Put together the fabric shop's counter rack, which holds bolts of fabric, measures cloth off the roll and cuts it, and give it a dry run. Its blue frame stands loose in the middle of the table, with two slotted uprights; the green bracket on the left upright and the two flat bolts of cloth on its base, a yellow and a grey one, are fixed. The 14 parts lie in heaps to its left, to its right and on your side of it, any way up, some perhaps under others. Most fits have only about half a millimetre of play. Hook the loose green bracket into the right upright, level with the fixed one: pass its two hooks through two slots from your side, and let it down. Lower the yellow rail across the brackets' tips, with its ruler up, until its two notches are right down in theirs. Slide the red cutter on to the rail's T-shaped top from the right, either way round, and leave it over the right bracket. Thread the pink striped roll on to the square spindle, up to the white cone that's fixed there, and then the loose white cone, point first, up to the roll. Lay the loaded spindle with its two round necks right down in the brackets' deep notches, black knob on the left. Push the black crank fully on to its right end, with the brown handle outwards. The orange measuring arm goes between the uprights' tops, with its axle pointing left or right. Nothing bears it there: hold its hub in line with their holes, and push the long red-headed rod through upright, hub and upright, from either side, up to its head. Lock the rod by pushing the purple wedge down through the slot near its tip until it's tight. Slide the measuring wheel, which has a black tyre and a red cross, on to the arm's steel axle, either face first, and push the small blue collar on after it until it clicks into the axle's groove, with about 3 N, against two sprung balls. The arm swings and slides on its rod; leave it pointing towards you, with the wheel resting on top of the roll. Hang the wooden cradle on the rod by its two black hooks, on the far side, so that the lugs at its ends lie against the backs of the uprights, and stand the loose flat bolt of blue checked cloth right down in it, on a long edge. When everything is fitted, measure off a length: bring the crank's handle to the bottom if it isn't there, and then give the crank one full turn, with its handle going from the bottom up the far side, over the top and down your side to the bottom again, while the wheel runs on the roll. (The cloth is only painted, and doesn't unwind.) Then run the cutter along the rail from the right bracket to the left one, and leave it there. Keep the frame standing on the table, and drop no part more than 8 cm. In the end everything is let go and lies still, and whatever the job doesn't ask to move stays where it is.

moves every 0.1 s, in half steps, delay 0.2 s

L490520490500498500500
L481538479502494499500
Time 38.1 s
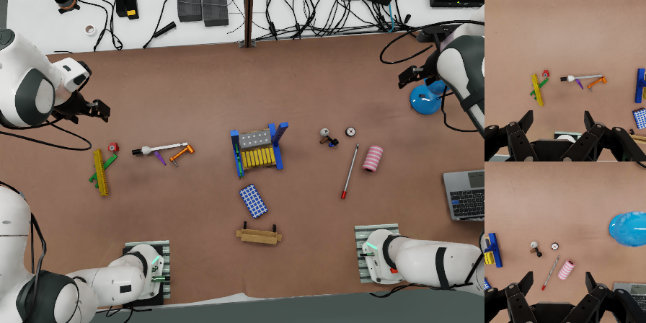C583 R641707338500600494599500510088e650635223 L385701309496599488600504505087e392634199

L462574463504488499500
L447598444506484498500
L437618422509480499500
L434628407509476499500
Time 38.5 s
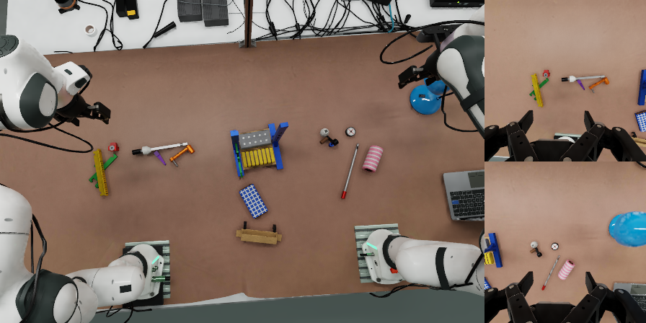C583 R641707338500600494599500510088e650635223 L382708309497599488600504507087e391634198

L434630400511476498500
L437632398512474499500
L437632400512474499500
L438632402512474499500
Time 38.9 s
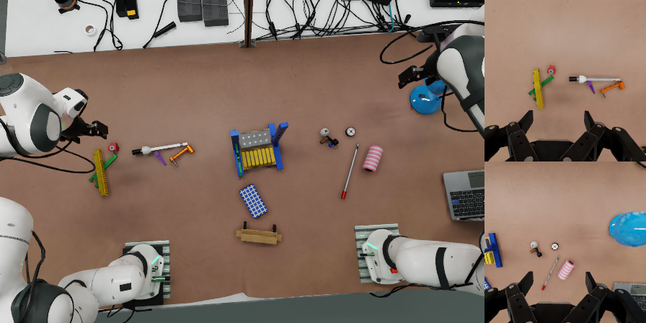C583 R641707338500600494599500510088e650635223 L371729299498599490598503518087e391633192

L438630406512474499500
L436628410512474499500
L443612420510476500500
L450598430508480502500
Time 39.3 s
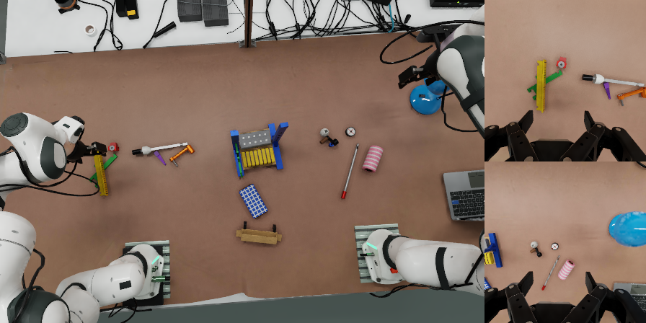C583 R641707338500600494599500510088e650635223 L362748288500600494596502528087e390632187

L461576447507484503500
L467562459507488503500
L474546472504492502500
L478538479502494503500
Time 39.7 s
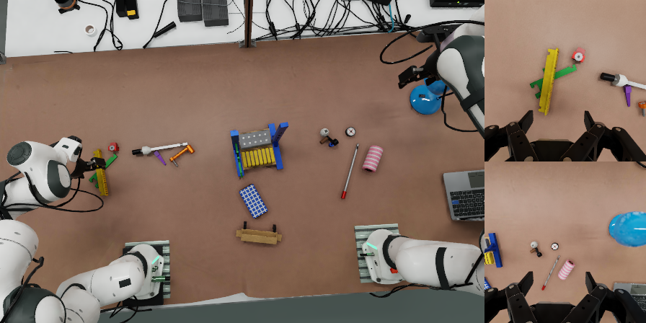C583 R641707338500600494599500510088e650635223 L353766276501600498592500540087e388632187

L484522487
L488512493
L491504497
L492500498
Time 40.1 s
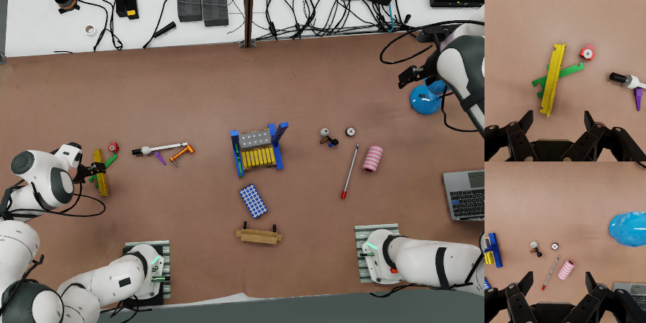C583 R641707338500600494599500510088e650635223 L351771273501600500590499543087e387632188

L492500498
L492500498
L493500497
L493500497
L496502498
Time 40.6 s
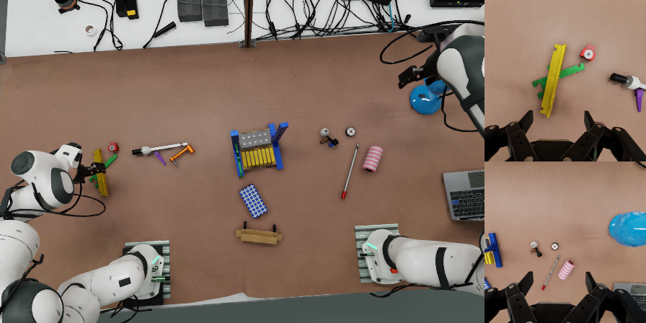C583 R641707338500600494599500510088e650635223 L350772273501600500590499543087e387632188

hold
hold
hold
hold
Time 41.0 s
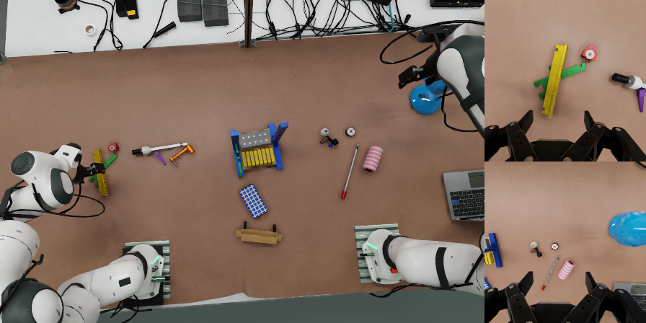C583 R641707338500600494599500510088e650635223 L349772273500600500590500543087e387632188

hold
L487504516499504496464
L474508533499510491464
L448516562500518483465
L427524591502526474483
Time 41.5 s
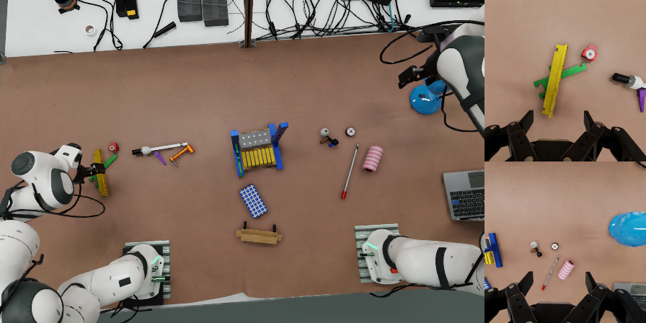C583 R641707338500600494599500510088e650635223 L349772273500600500590500543086e387633188

L420530603503528469500
L420534606505530468500
L442542588505524472500
L463544574506518477500
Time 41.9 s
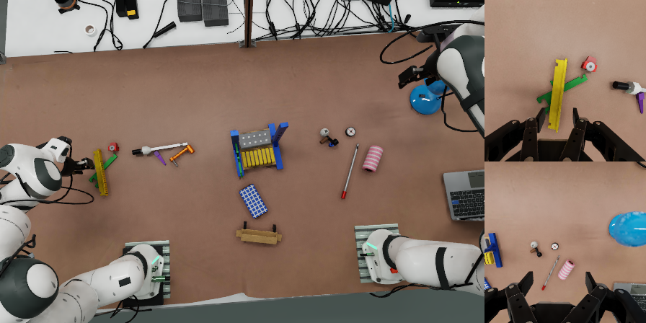C583 R641707338500600494599500510088e650635223 L339774282509600502594491532051e382635200

L491544550505512482500
L510540536505508487500
L518522526505504489500
L519508524506504491500
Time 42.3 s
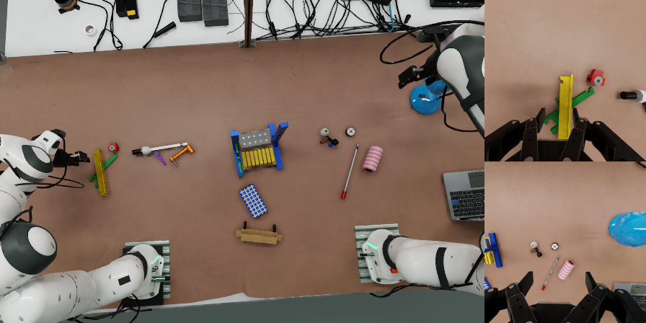C583 R641707338500600494599500510088e650635223 L332781289516599501596484524051e376640215

L514496524507502493500
L511492524507502493500
L511492524507502493500
L511492524507502493500
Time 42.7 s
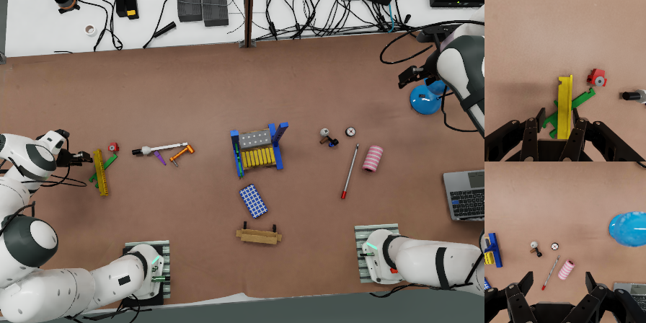C583 R641707338500600494599500510088e650635223 L332784290517598500596483523051e375642218

L510494518505502494500
L508496512504500495500
L505500504
hold
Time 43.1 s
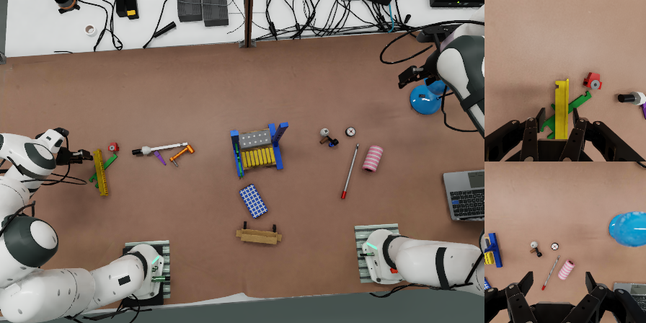C583 R641707338500600494599500510088e650635223 L333783292519598503596480522051e375642218

hold
hold
hold
hold
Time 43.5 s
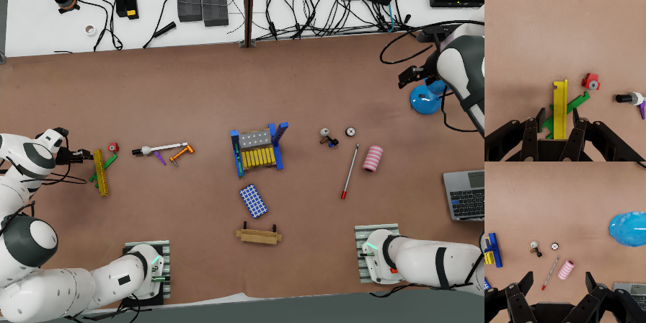C583 R641707338500600494599500510088e650635223 L334783293521598504595479522051e375642218

hold
L503518498
L506536498499502498500
L511556498
L509570499
L507568503
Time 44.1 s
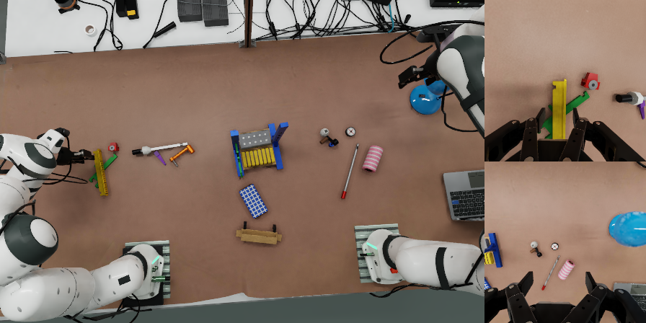C583 R641707338500600494599500510088e650635223 L335785292522597503595478522051e375643219

L504560502
L502546503
L499534506
L496522505
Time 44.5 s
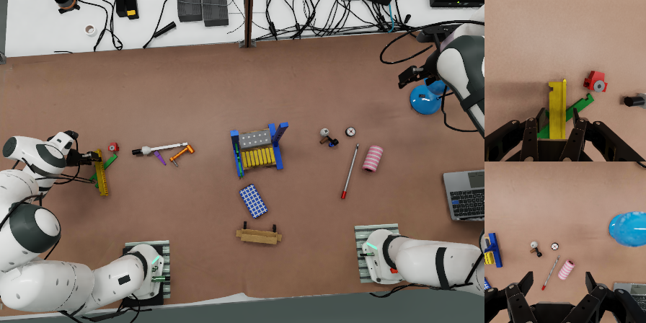C583 R641707338500600494599500510088e650635223 L337795292523597502595477522051e373646225

L495516503
L495510503
L494506502
L494502502
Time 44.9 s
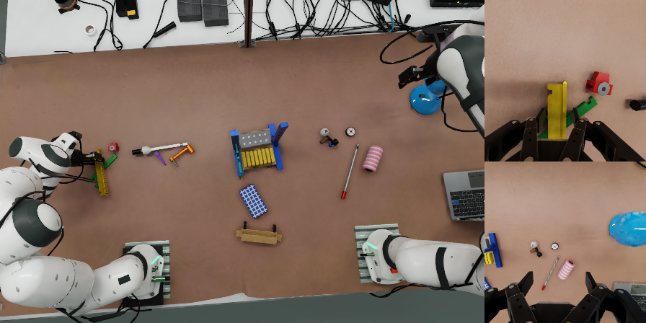C583 R641707338500600494599500510088e650635223 L338799292523597502595477522051e372648227

L494500502
L494500502
L494500502
L496502501
hold
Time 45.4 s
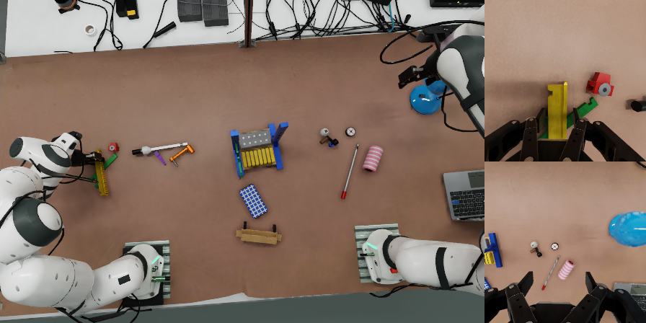C583 R641707338500600494599500510088e650635223 L337799293522597502595478521051e372649228

hold
L502502496
L502500496
L502500496
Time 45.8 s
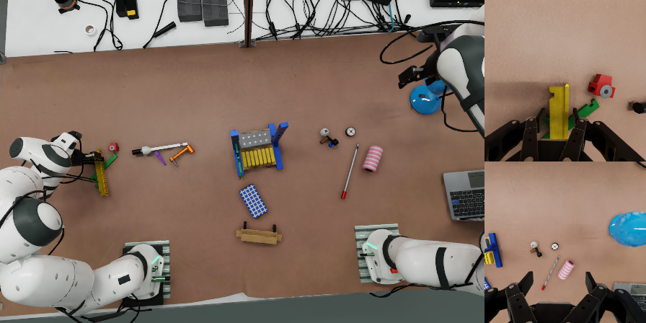C583 R641707338500600494599500510088e650635223 L337799293522598503595478521051e372649228

L502498496
L502498496
hold
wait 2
L500496500
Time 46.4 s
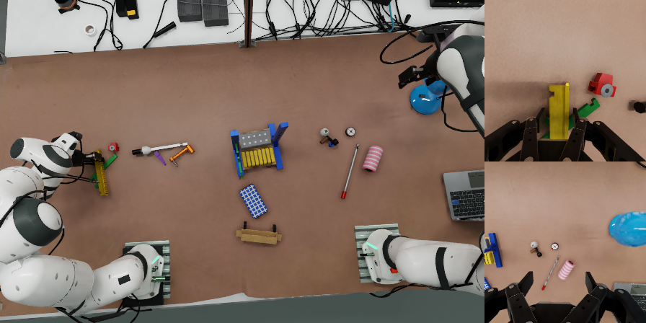C583 R641707338500600494599500510088e650635223 L337800293521598503595478521051e372649228

L500496500500500500460
L500496500500500500460
L500496500500500500460
L500496500500500500467
L502496499500500500467
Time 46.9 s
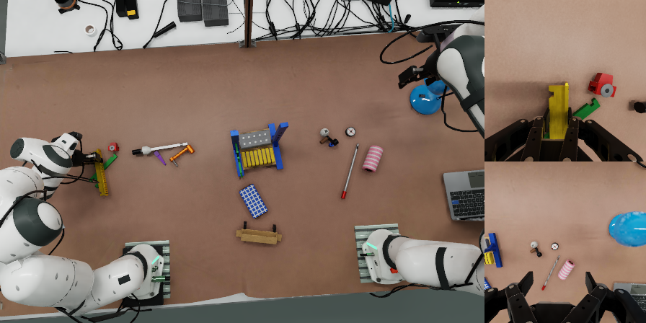C583 R641707338500600494599500510088e650635223 L337800293521598503595478521033e372649228

L502496499500500500467
L502496499
L502496499
L502496499
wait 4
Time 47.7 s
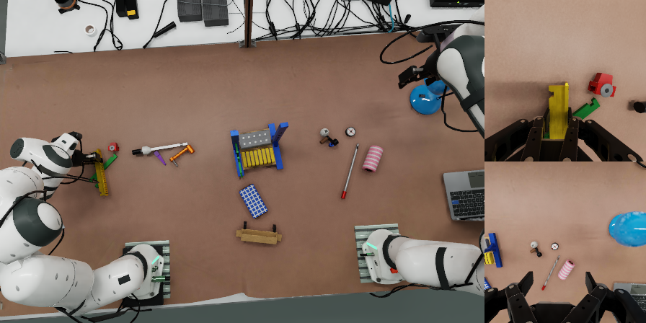C583 R641707338500600494599500510088e650635223 L337800293521598503595478521033e372649228

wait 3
L500484500
L502468499
L498442494
L495420486
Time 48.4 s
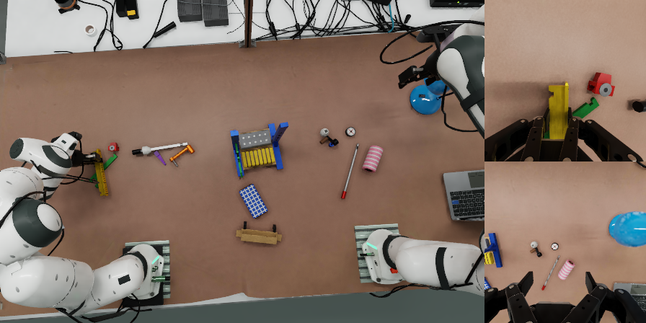C583 R641707338500600494599500510088e650635223 L337799293521598504595478521033e372648227

L473432439497504499490
L450450396496508501490
L434474354496512501490
L424490332496516501490
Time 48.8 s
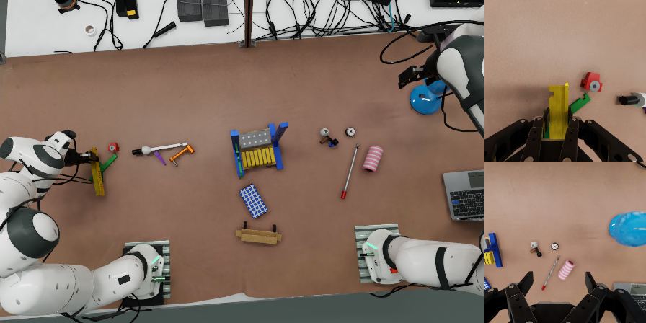C583 R641707338500600494599500510088e650635223 L336790291523597505595477520033e374644221

L422494326496518501490
L424494332497518499490
L425492338497518499490
L426490342497518499490
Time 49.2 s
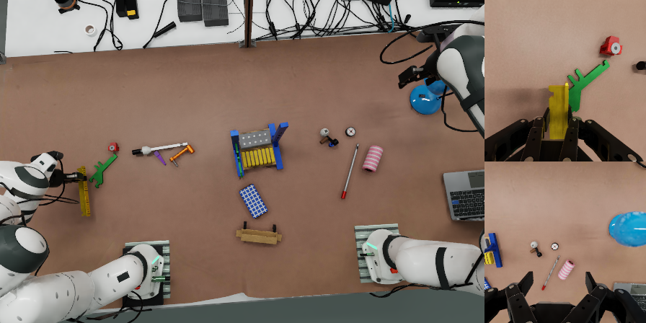C583 R641707338500600494599500510088e650635223 L327788271523597503596477515033e372640212

L433490359497518499490
L440490374497516499490
L456508411497512499490
L471526440496510501490
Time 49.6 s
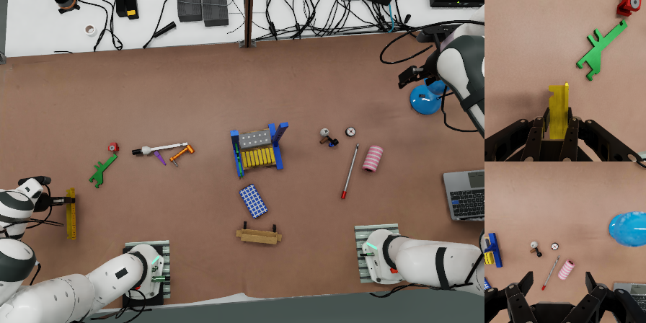C583 R641707338500600494599500510088e650635223 L315788246524597502597476507033e370638204

L483538468496508501490
L485548486494506502490
L483542492495504503490
L482534498
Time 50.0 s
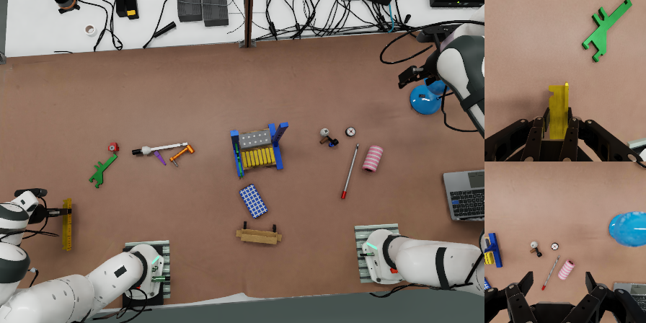C583 R641707338500600494599500510088e650635223 L312790237525597501597475503033e368638202

L482524502
L483516504
L482512505
L483510504
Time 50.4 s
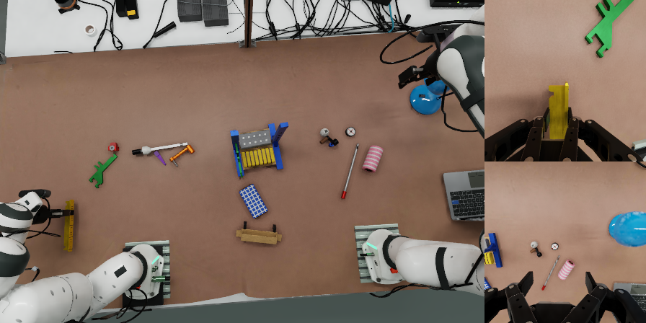C583 R641707338500600494599500510088e650635223 L312793236524597499597476503033e367639205

L485508503
L488506503
L492504503
hold
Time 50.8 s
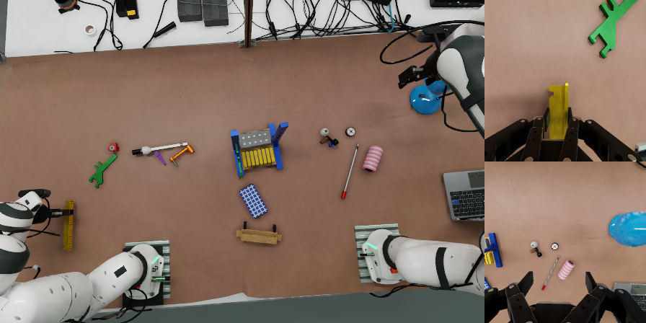C583 R641707338500600494599500510088e650635223 L311794236524597499597476502033e366640206

hold
L503496498
L503496498
L503496498
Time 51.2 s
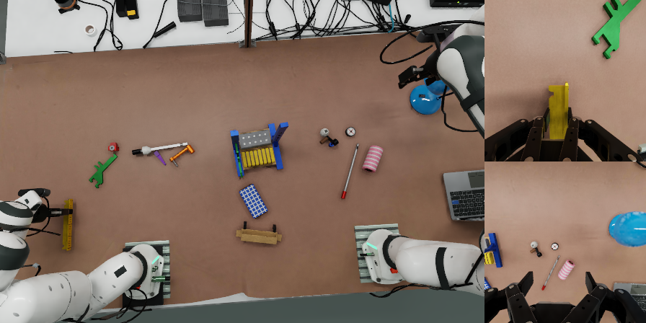C583 R641707338500600494599500510088e650635223 L310795236523597499597477502033e365641207

L503496498
L503496498
L504496499
L504496499
L504504499
L504514499
L504520499
L503526498
L502528496
L499530496
L499524496
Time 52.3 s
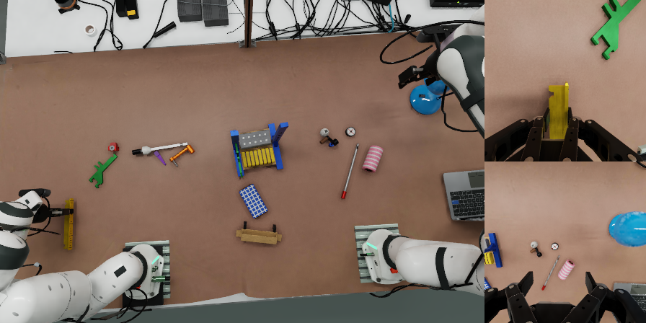C583 R641707338500600494599500510088e650635223 L310796237524597500597476502033e364641208

L498518497
L498514497
L496512498
L496510498
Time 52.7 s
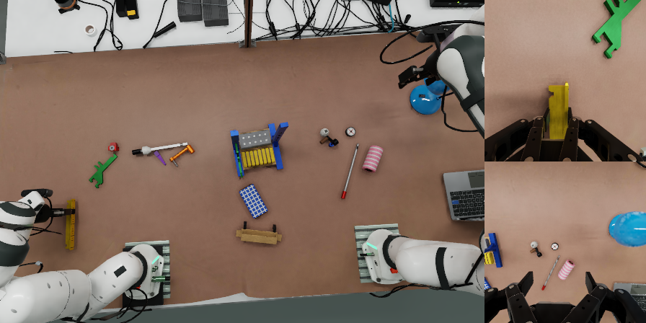C583 R641707338500600494599500510088e650635223 L311798236525597499597475502033e364642209

L498510497
L499508498
L499506498
hold
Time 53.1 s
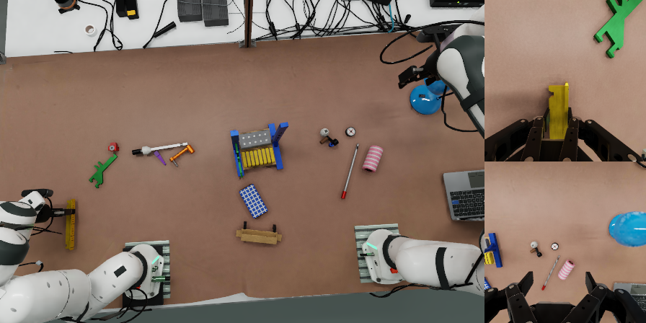C583 R641707338500600494599500510088e650635223 L310799236524597499597476502033e363642210

hold
hold
hold
hold
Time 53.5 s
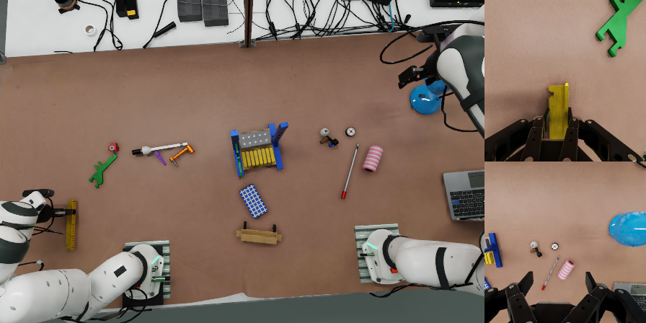C583 R641707338500600494599500510088e650635223 L310800236524597499597476503033e363643210

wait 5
L499498503500500500514
L499498503500500500513
L501498502500500500513
L501498502499500498508
hold
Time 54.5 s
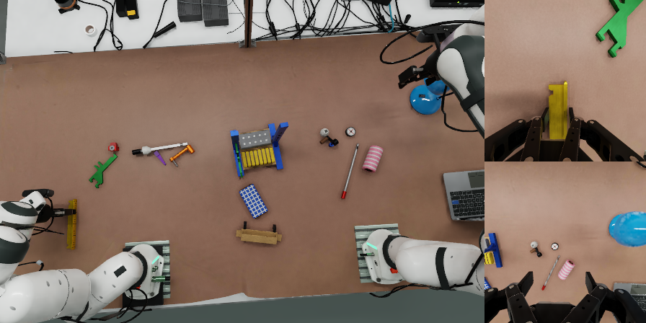C583 R641707338500600494599500510088e650635223 L310799236523597499597477502042e363643210

L504500499
L506500498
L504500499
hold
hold
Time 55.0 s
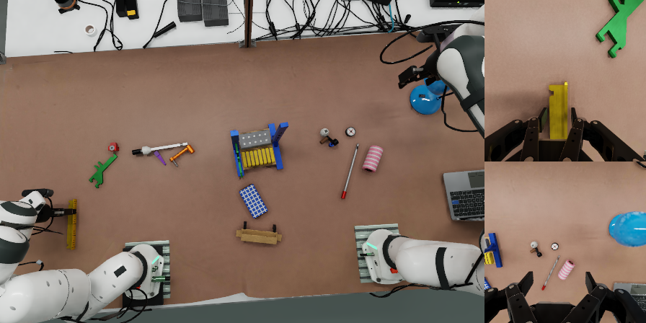C583 R641707338500600494599500510088e650635223 L310799236524597499597476502045e363643210

hold
L496486498
L495470496
L488444496
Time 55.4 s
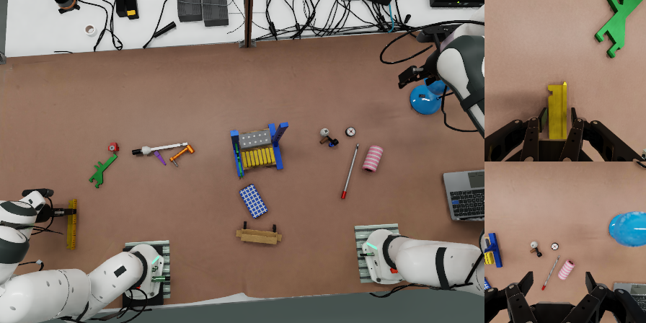C583 R641707338500600494599500510088e650635223 L310799236524597499597476502045e363643210

L482420495
L501414519500512507500
L524418546502522511500
L561438582503538515500
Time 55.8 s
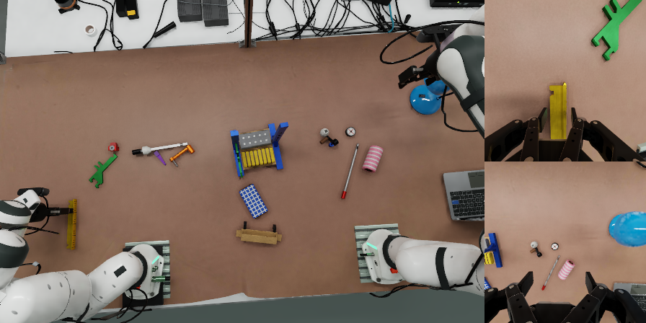C583 R641707338500600494599500510088e650635223 L309794237525597499597475501045e365641207

L592458606504548517500
L610474618505554518500
L610480621506556520500
L603482619506556523500
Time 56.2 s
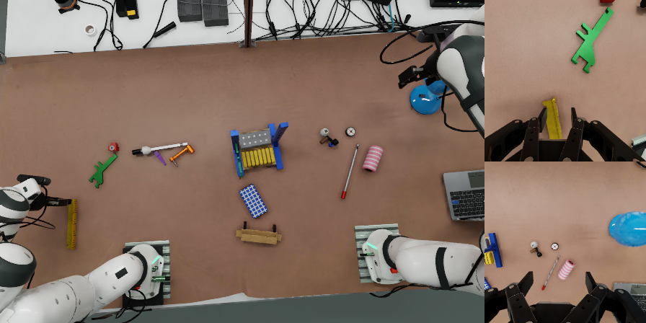C583 R641707338500600494599500510088e650635223 L315784251520598498596480483045e372637203

L596480616506556523500
L588480612507552522500
L583480608508550519500
L566482593507544517500
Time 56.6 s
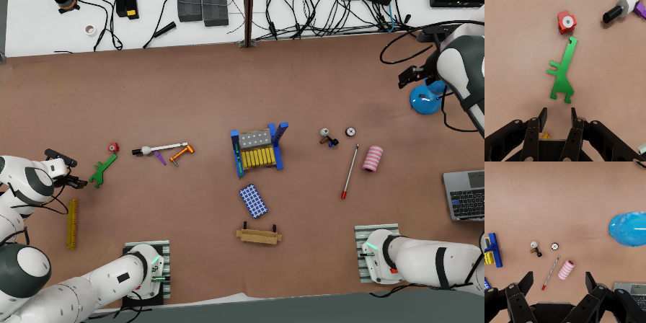C583 R641707338500600494599500510088e650635223 L330782268512599496590487458045e378636204

L553484580506538515500
L532502558505526514500
L517520542503518512500
L504536524501510509500
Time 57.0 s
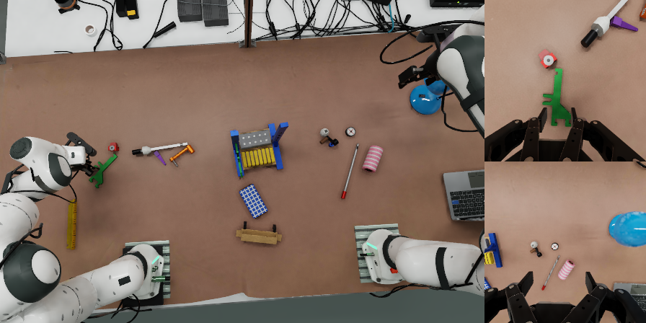C583 R641707338500600494599500510088e650635223 L343779284505600498578495438045e382636205

L495550513500506507500
L493544507499504506500
L493534507499504506500
L493520507499504506500
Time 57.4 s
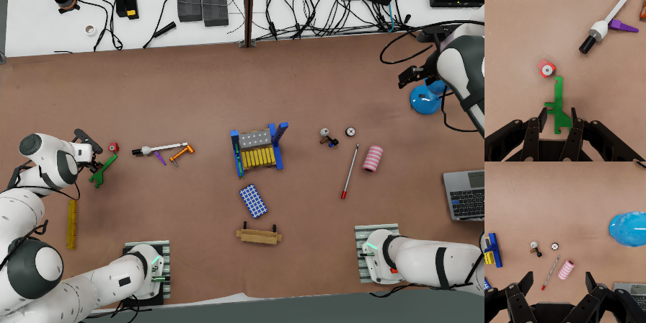C583 R641707338500600494599500510088e650635223 L346781288502600499574498432045e382637208

L494512509501504504500
L492508510501504504500
L494508509
L495508506
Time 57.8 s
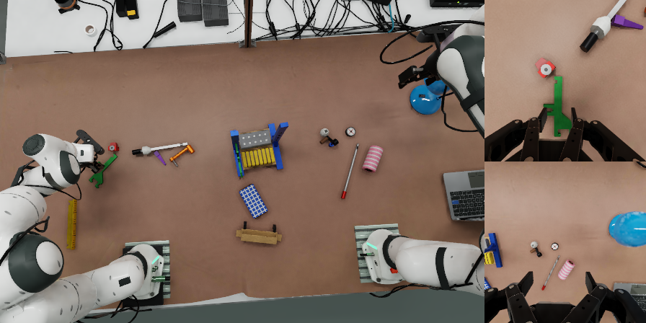C583 R641707338500600494599500510088e650635223 L346783288502600499574498432045e381638210

L496508505
L498506504
L499504503
hold
